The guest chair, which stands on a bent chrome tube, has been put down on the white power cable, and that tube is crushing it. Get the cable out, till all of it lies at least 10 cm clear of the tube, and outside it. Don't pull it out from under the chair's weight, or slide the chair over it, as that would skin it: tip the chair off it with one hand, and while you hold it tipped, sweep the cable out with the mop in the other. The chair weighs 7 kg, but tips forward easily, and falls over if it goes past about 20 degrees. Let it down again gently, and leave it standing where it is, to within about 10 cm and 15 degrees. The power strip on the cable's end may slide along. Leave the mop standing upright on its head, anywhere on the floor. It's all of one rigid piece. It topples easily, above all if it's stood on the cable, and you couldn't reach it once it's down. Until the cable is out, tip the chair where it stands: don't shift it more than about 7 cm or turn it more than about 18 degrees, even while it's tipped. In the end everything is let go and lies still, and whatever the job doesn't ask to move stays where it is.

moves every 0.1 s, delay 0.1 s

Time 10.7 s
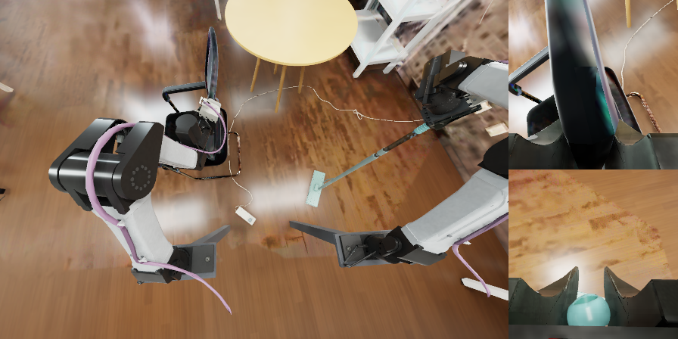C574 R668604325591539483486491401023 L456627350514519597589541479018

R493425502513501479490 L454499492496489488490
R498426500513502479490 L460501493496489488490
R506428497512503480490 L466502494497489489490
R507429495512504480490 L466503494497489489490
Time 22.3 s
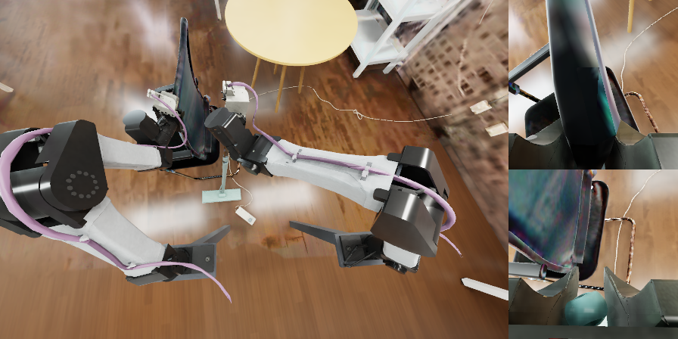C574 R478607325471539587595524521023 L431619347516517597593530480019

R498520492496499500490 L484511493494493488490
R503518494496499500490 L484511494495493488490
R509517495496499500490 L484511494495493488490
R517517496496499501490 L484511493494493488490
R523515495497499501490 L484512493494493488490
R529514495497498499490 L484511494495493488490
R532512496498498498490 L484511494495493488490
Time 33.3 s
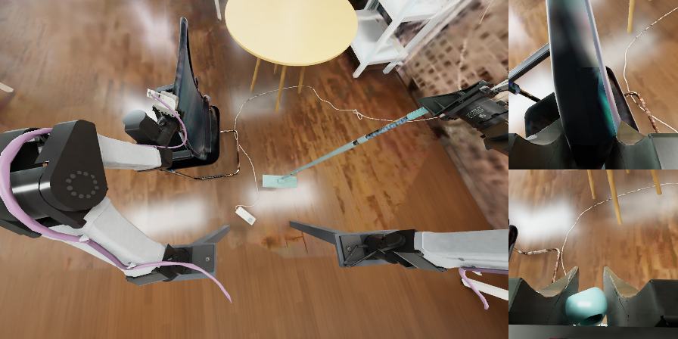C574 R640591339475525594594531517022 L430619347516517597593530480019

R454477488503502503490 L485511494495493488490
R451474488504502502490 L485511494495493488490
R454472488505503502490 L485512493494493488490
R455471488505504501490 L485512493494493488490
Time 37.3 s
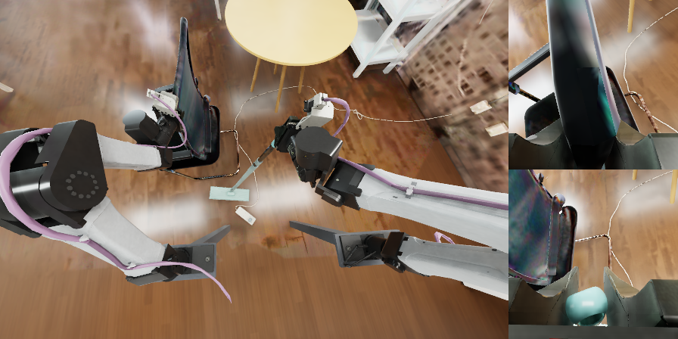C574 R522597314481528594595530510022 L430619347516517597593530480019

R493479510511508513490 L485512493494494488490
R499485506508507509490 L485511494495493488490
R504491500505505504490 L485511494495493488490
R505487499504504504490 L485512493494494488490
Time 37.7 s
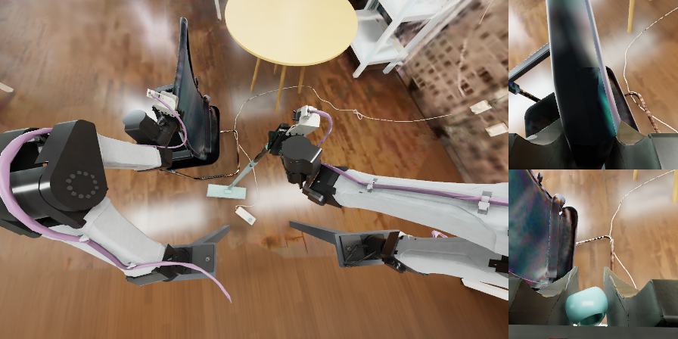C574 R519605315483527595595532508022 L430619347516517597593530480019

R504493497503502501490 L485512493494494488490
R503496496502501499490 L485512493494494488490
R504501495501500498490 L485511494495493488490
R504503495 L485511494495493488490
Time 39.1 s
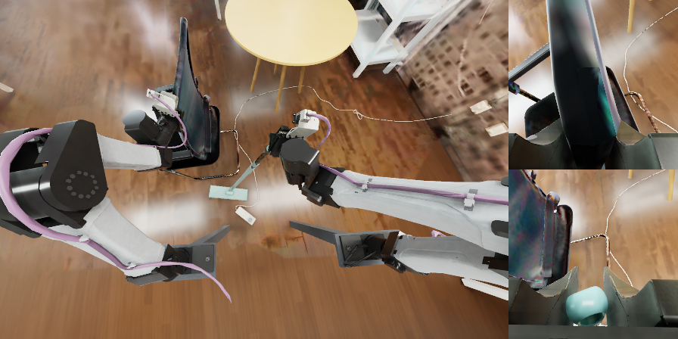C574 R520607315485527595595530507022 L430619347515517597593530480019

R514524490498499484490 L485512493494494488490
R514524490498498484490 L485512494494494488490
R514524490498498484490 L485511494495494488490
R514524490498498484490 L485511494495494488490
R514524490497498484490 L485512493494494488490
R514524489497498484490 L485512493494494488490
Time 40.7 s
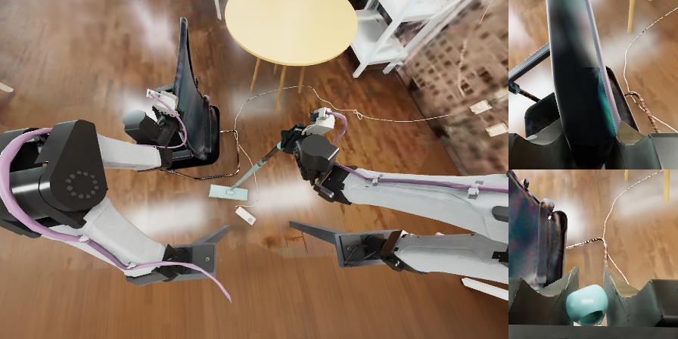C574 R532609319486527595594534504022 L430619347515517597593530480019

R544512495500497477490 L485511494495494488490
R549511494501496473490 L485511494494494488490
R555511494502497471490 L485512493494494488490
R559508494502497472490 L485511494495494488490
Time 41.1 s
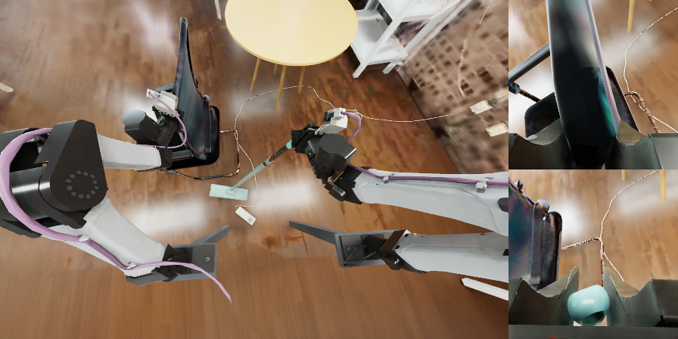C574 R542611320485527595593536505022 L430619347515517597593530480019

R563506492502498472490 L485511494495494488490
R554504493502498471490 L485512493494494488490
R555502493502498471490 L485512493494494488490
R558501493503498471490 L485512494494494488490
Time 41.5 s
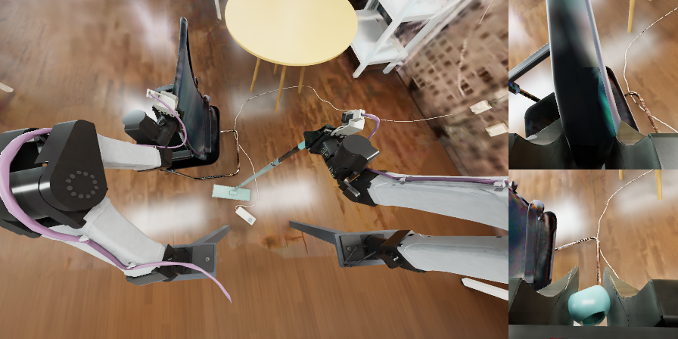C574 R553612320484527595593537505022 L430619347515517597593530480019

R554501493503499471490 L485511494495494488490
R554499494504499471490 L485511494495494488490
R558499494504499472490 L485512493494494488490
R554499494504499472490 L485512493494494488490
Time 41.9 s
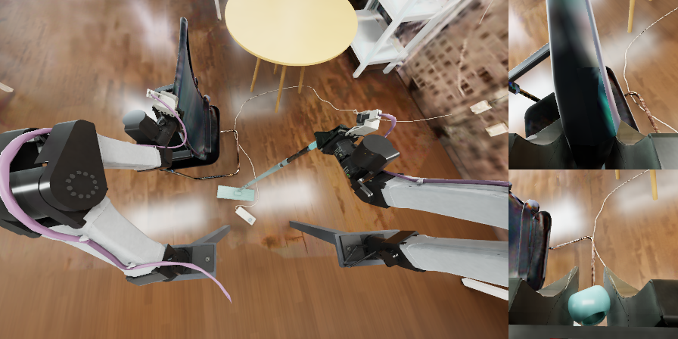C574 R562612320483528595593537506022 L430619347515517597593530480019

R554497495504499472490 L485511494495494488490
R556496495505499472490 L485511494495494488490
R552496495505499472490 L486512493494494488490
R552494497506499471490 L485512493494494488490
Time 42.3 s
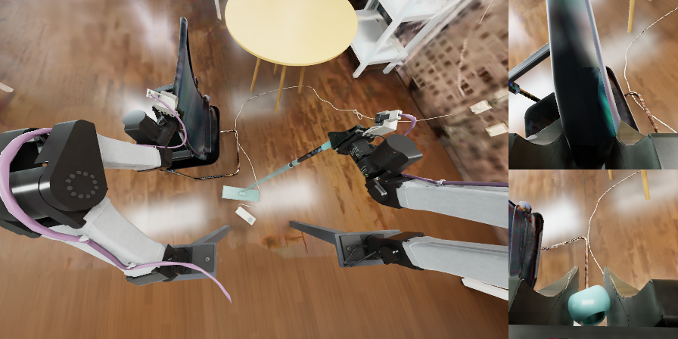C574 R576613320484529595593537504022 L430619347515517597593530480019

R554492499507499470490 L485512493494494488490
R552491500507499470490 L485511494495494488490
R554488501507499469490 L486511494495494488490
R557486503508499468490 L486512494494494488490
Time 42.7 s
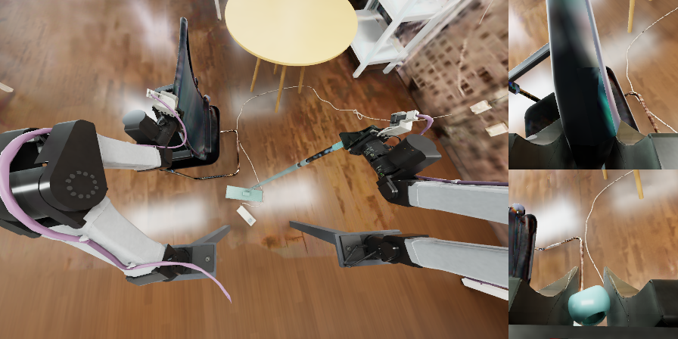C574 R587613320485529594592538503022 L430619347515517597593530480019

R555485503508499468490 L485512493494494488490
R555484506509498467490 L485511494495494488490
R557482509509498466490 L485511494495494488490
R552481511509498466490 L485512493494494488490
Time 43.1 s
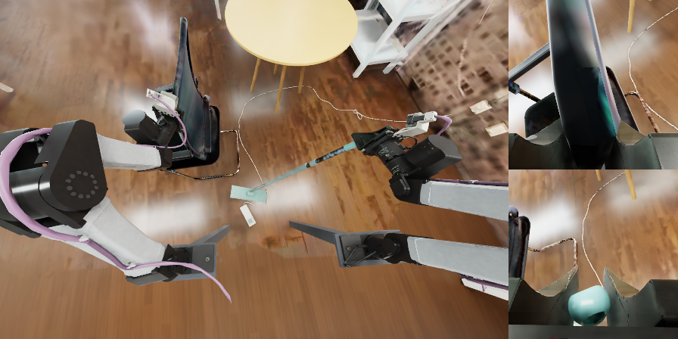C574 R599614320486530594592539502022 L430619347515517597593530480019

R554480513509498466490 L486513493494494488490
R558480513510497465490 L486511494495494488490
R554480512510497466490 L485511494495494488490
R555479513510497465490 L486512493494494488490
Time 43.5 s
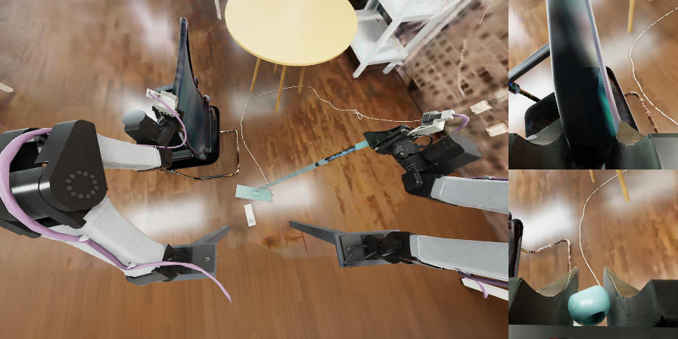C574 R611614321487530594592539501022 L430619347515517597593530480019

R558477513509497464490 L486513493494494488490
R556477513509498464490 L486512493494494488490
R558476513510497463490 L486512493494494488490
R561476513510497463490 L485511494495494488490
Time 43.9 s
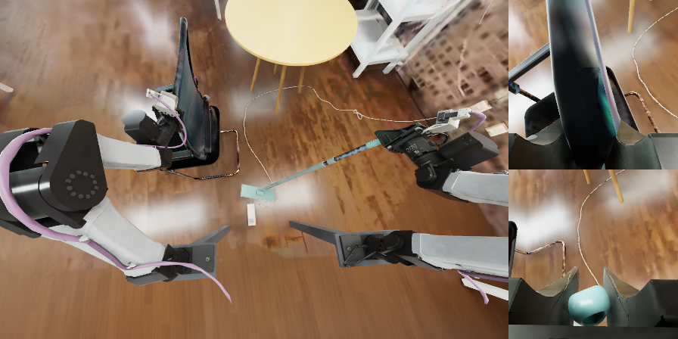C574 R622614323486530594592538501022 L430619347515517597593530480019

R558477512509498463490 L486511494495494488490
R560477511509499463490 L486512493494494488490
R563478512508499463490 L486512493494494488490
R560478511508499463490 L486511494495494488490
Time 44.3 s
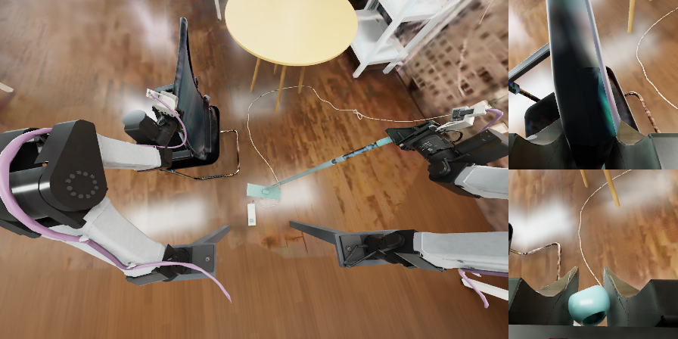C574 R632613325485529595593538503022 L430619347515517597593530480019

R562476511509499462490 L486511494495494488490
R566475511509498461490 L485512493494494488490
R561474511509499461490 L485512493494494488490
R563472511509499460490 L486512493494494488490
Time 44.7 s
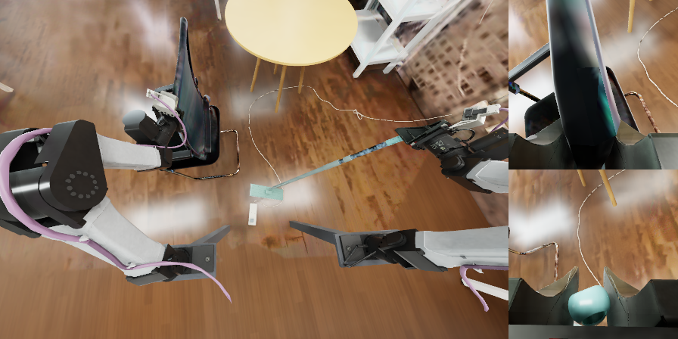C574 R643614326485530594592539503022 L430619347515517597593530480019

R566471512509498459490 L486511494495494488490
R570471511509498459490 L486511494495494488490
R569470510509498458490 L486512493494494488490
R563469511509498457490 L486513493494494488490
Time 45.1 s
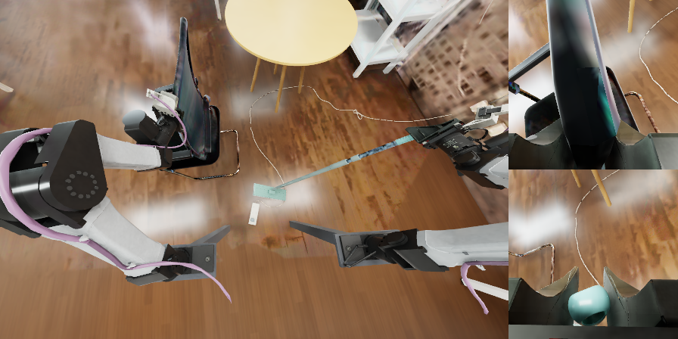C574 R654615328485531594591541501022 L430619347515517597593530480019

R560468511509498456490 L486511494494494488490
R546479506508499461490 L486511494495494488490
R535487502506500464490 L486511494495494488490
R528494501505500467490 L486512493494494488490
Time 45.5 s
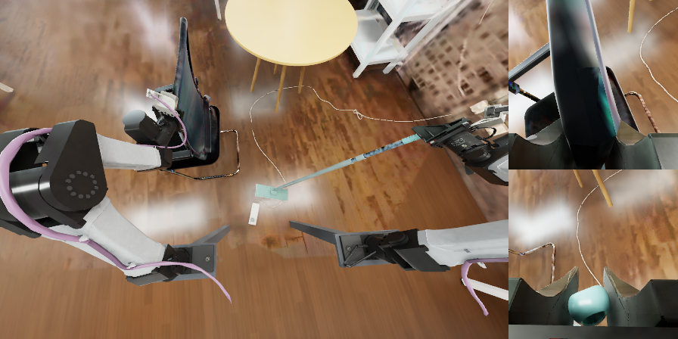C574 R659615329483530594591542504022 L430619347515517597593530480019

R524499500504500469490 L486512493494494488490
R524499499503501469490 L486511494495494488490
R522503497501501473490 L486511494495494488490
R520507496500501476490 L486512493494494488490
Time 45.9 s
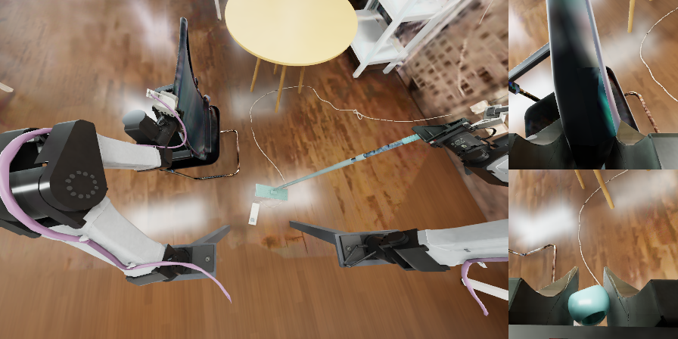C574 R659615329482529594591542505022 L430619347515517597593530480019

R518509496499501478490 L486513493494494488490
R519509496499501478490 L486512493494494488490
R517511495498501480490 L486512494494494488490
R516514495497502482490 L486511494495494488490
R514516494496502484490 L486511494495494488490
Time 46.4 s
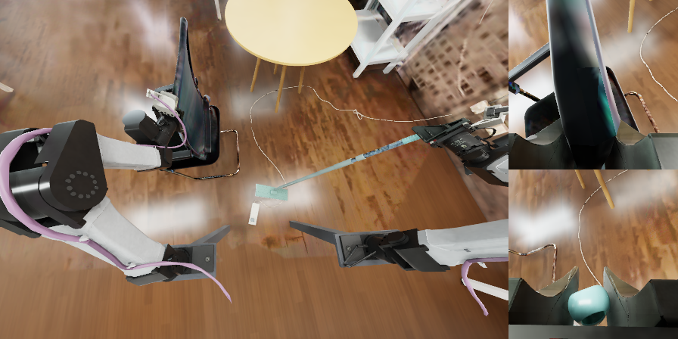C574 R659615329482529594591542505022 L430619347515517597593530480019

R513518493495502487490 L486512493494494488490
R512519493495501487490 L486512493494494488490
R512518493496502487490 L486511494495494488490
R511518493496502487490 L486511494495494488490
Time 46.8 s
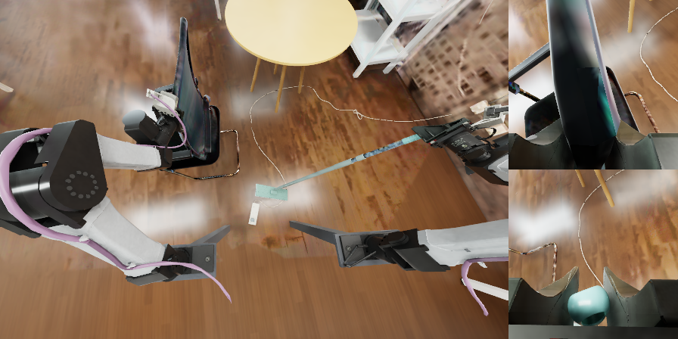C574 R660615329482530594590542504022 L430619347515517597593530480019

R511518493496502487490 L486512493494494488490
R511518493496502487490 L486513493494494488490
R511518493496502486490 L486512493494494488490
R511517493496502486490 L486512493494494488490
R509517494496501487490 L486511494495494488490
R509516494497501487490 L486511494495494488490
R508515495497500486490 L486512493494494488490
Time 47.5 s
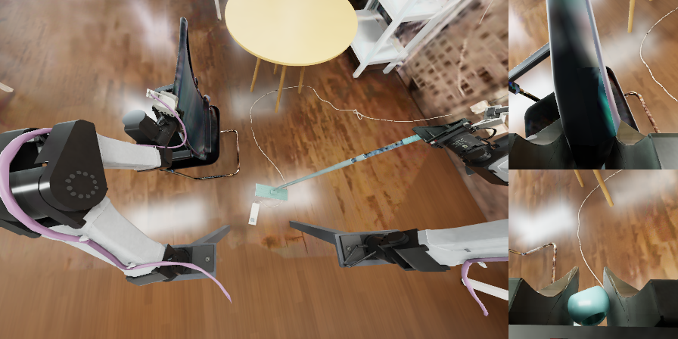C574 R660615329482530594590543504022 L430619347515517597593530480019

R508516495497500487490 L486512493494494488490
R508516495497500486490 L486512494494494488490
R508516495497500486490 L486511494495494488490
R508516495497500487490 L486511494495494488490
R506506490499500492490 L489513494494493489490
R504497485502500496490 L492514494494493489490
R500491474504500499490 L498516494494492491490
R494483465506500500490 L504519495494492492490
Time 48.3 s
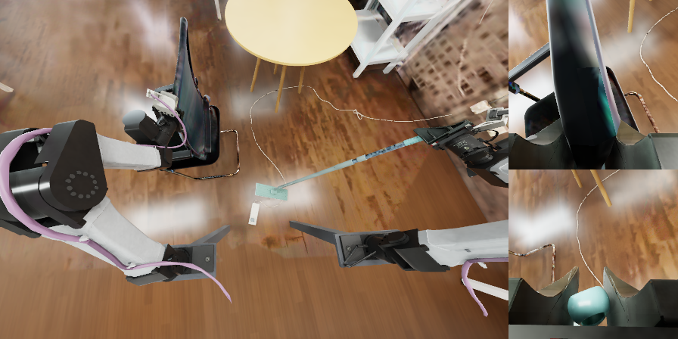C574 R662616326484530594590543501022 L430619347515517597593530480019

R487477463507498502490 L511520496495491493490
R484471464508496503490 L514521497495490494490
R485467476507495502490 L516521497496490495490
R485463487507494502490 L515520498497490495490
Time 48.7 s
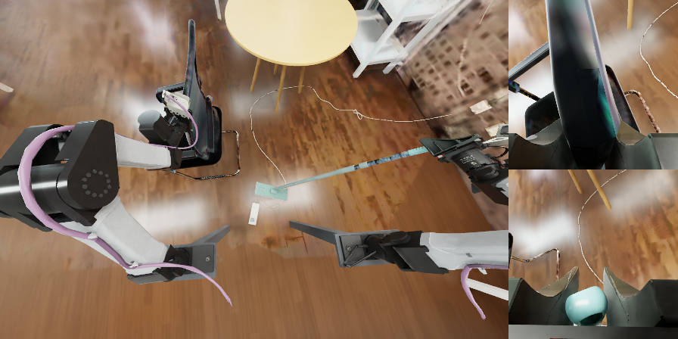C574 R663614315487527596589546499022 L439622348515518597592533480019

R486456496507494501490 L513518498497489496490
R485449498507494502490 L512517498498490497490
R485442500507495502490 L511517499498490497490
R486438502506496502490 L510516500499490497490
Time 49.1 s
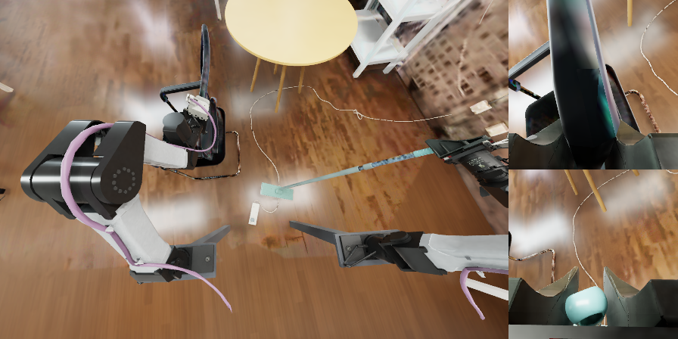C574 R663610313488526596592540500022 L451626349513520597591538481019

R487440505506496501490 L507514502499490497490
R487442508506496499490 L506513502500490498490
R488444511507496493490 L504512502500490498490
R490443514508497487490 L502512502500490498490
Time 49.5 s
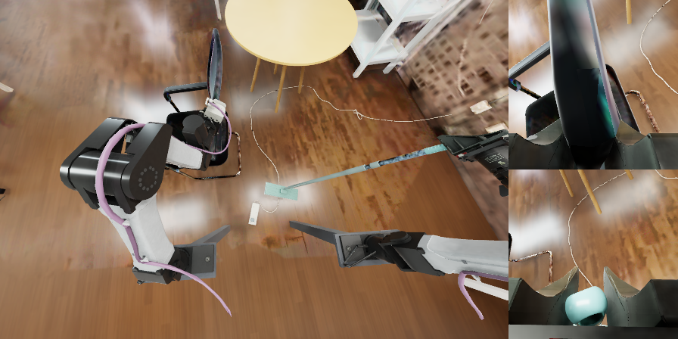C574 R663602312490527596593537499023 L460629350512520597589541481018

R491445515508497482490 L498510502500490498490
R494444515509497477490 L495509503500490497490
R497447515509497474490 L491508503501490497490
R498450516509498471490 L489507503501489497490
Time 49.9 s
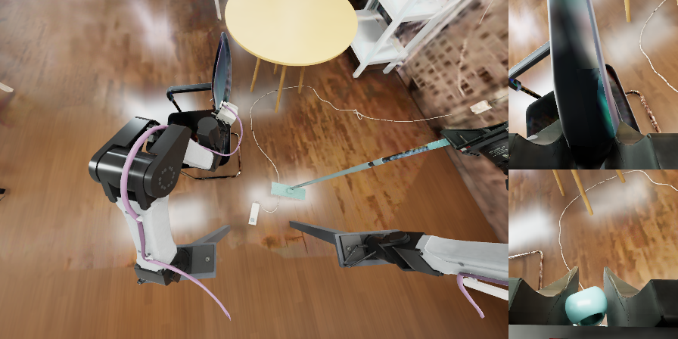C574 R660597315493528596596527499023 L469633350511521597587545480018

R498454516510498471490 L486506504501489497490
R498457516510498470490 L483506504501489497490
R496461514510498472490 L483503505501490496490
R494465513509497473490 L483501506501491496490
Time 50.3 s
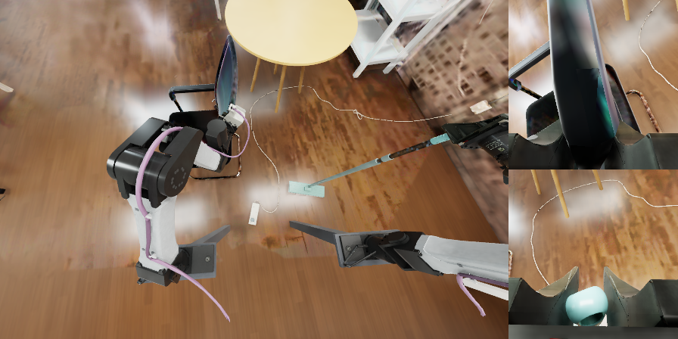C574 R661595320499527596600508499022 L474635350511522597586547480018

R495468511508498475490 L486500506501493496490
R496469509508498476490 L490500507501494497490
R497475508508498478490 L494500508501496497490
R499480509508497479490 L498499508501497497490
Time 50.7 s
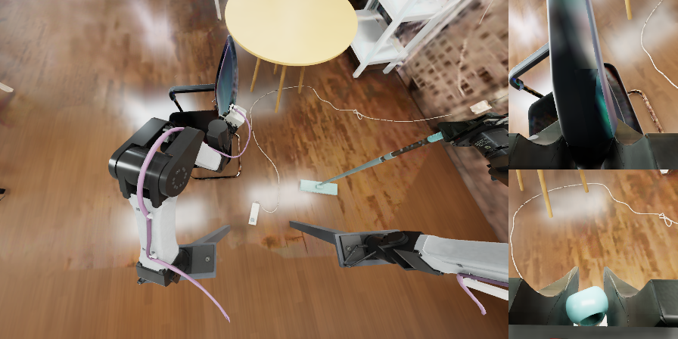C574 R660597322502527596600497498022 L474635350510521597586548481017

R501488511507497480490 L502499508501499497490
R502495513506497481490 L505499508501500497490
R503496512506497482490 L505499508501501497490
R504495510505497482490 L504499507501501497490
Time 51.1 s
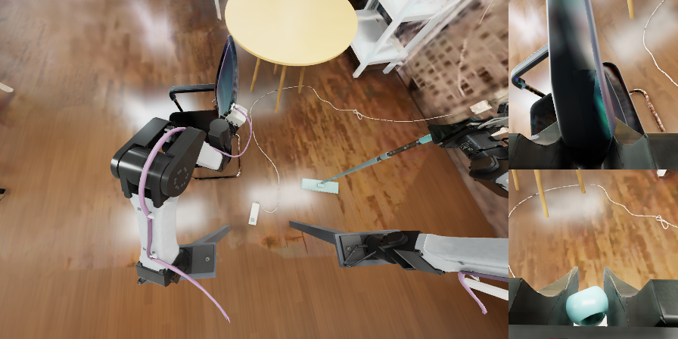C574 R659603323503525597600495498022 L474635351509522597585549481017

R502499505503498486490 L503499506501501497490
R499502502500498490490 L503499506501501497490
R498504503499498491490 L503499506501501497490
R497513503496498493490 L503499506501501497490
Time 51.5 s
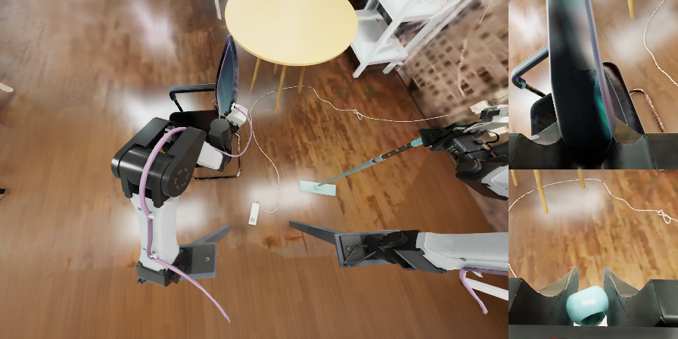C574 R659609323504527596600496498022 L475635351509522597585549482017

R497517510494499494490 L503499506501501497490
R497522516492499495490 L503499506501501497490
R497523522490499495490 L503499506501501497490
R498526525490499495490 L503499506501501497490
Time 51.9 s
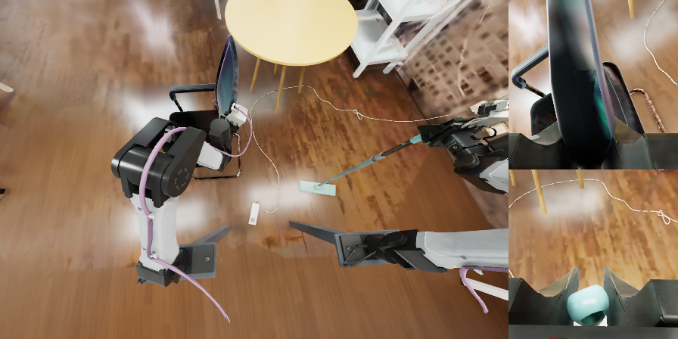C574 R660610328504528596600495497022 L475635351508522597585549482016

R497526524490498495490 L503499506501501497490
R497526521490498495490 L503499506501501497490
R495526516491498495490 L502499506501501497490
R494525512491498495490 L503499506501501497490
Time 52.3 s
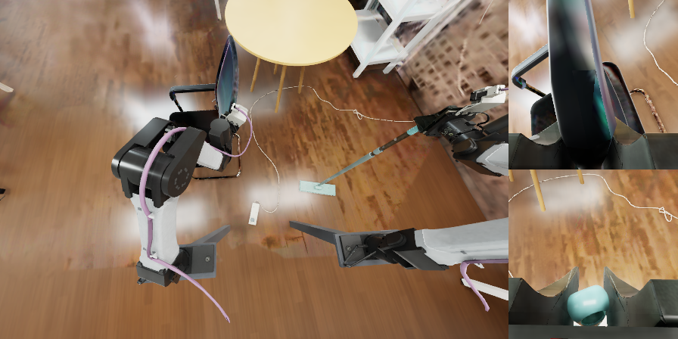C574 R661611338504531595600495498022 L475635351508522597585549482016

R493525508492498495490 L503499506501501497490
R493525506492498495490 L503499506501501497490
R493525504492498495490 L503499506501501497490
R493524502492498495490 L503499506501501497490
